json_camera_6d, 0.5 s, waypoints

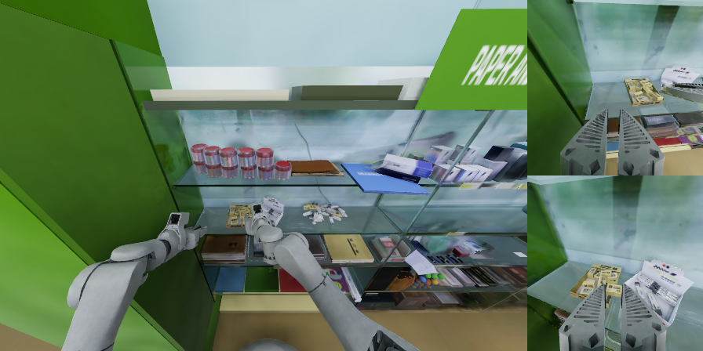R -65 206 756, -27 2 96, 95 -16 27, 37. L -279 239 669, 8 11 99, 100 5 -8, 25. Base. Camera 638, 0 -87 -50
{"right": {"position": [-0.065, 0.206, 0.756], "rotation": [-0.163, -0.986, -0.029, 0.949, -0.164, 0.270], "gripper": 0.037}, "left": {"position": [-0.279, 0.239, 0.669], "rotation": [0.057, -0.993, 0.103, 0.995, 0.048, -0.084], "gripper": 0.025}, "base": [0.000, 0.000, 0.000]}

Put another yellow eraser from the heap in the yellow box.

{"right": {"position": [-0.154, 0.216, 0.760], "rotation": [-0.209, -0.977, -0.047, 0.914, -0.213, 0.345], "gripper": 0.026}, "left": {"position": [-0.279, 0.239, 0.669], "rotation": [0.056, -0.993, 0.104, 0.996, 0.048, -0.082], "gripper": 0.025}, "base": [0.000, 0.000, 0.000]}
